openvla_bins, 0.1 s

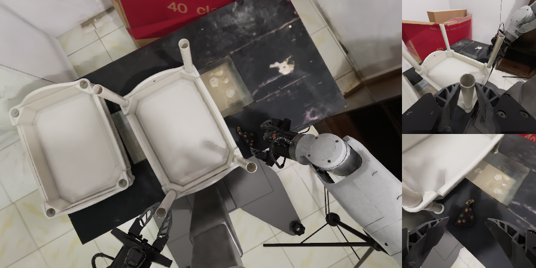R 196 15 688, -44 -15 89, 41 -91 5, 78. L -95 190 510, 42 -68 61, 86 51 -3, 26. Camera 767, 0 -4 -100

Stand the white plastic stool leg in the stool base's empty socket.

128 128 128 128 128 128 254 128 128 130 128 128 128 0
